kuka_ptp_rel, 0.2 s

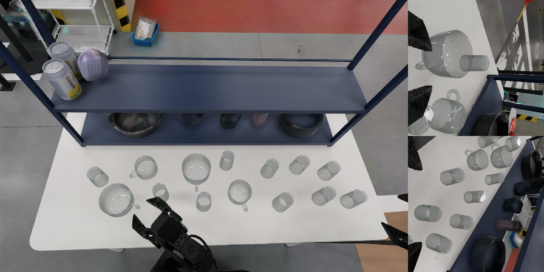R joints 53 -40 -61 -116 -30 20 69, 281 -479 223, 58 52 -63, 67 -74 1, 95. L joints 19 1 -37 -114 12 4 86, 323 176 93, 58 69 -44, 77 -64 1, 51. Camera 148 16 849, 49 -5 -87, -3 -100 3

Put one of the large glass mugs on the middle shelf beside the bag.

L: PTP_REL {A1 -2.59, A2 -0.03, A3 0.21, A4 12.54, A5 -3.94, A6 -10.57, A7 -1.28}
L: GRIP(26.0)
